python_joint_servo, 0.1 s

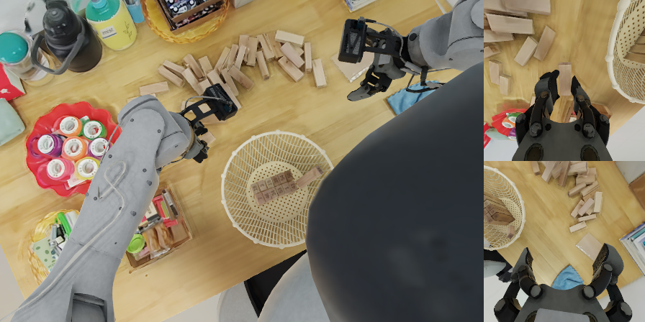R joints 31 1 -46 -123 -19 -11 38, 355 -277 169, 38 41 -83, 73 -68 0, 119. L joints 32 -65 -20 -84 39 -32 -69, 408 53 68, 3 -26 -97, -100 -9 0, 21. Camera 185 83 946, 16 -10 -98, -52 -85 0
right.servo_j([0.544, 0.024, -0.798, -2.145, -0.327, -0.195, 0.656])
right.gripper.move(0.119)
left.servo_j([0.557, -1.134, -0.357, -1.463, 0.686, -0.565, -1.201])
left.gripper.move(0.021)

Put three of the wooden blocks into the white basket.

right.servo_j([0.547, 0.035, -0.795, -2.139, -0.327, -0.196, 0.649])
right.gripper.move(0.120)
left.servo_j([0.558, -1.134, -0.357, -1.465, 0.686, -0.564, -1.198])
left.gripper.move(0.000)
